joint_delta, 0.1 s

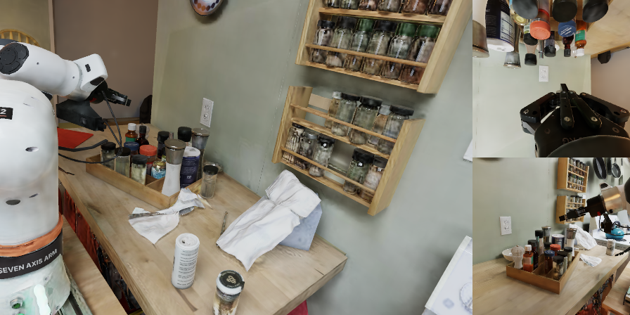R joints -13 -79 94 -155 131 169 -45, 339 351 273, 87 33 -37, -36 93 -1, 0. Camera -74 -515 520, 69 62 -37, 71 -68 18

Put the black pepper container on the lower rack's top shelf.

R507498511493509501500540
